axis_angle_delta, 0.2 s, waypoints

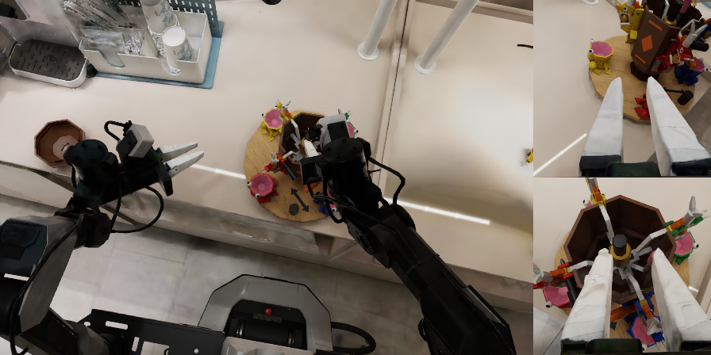R 451 -24 218, 70 31 -64, 40 -92 0, 29. L 401 205 205, 62 -74 -26, -71 -67 23, 22. Camera 164 24 935, 27 5 -96, 17 -99 0

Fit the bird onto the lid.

right position: -1.9 -0.3 2.5; rotation: 0.27 0.31 0.91 0.7; gripper: 3.0
left position: -0.4 6.6 -1.5; rotation: 0.03 0.66 0.75 20.6; gripper: 2.1
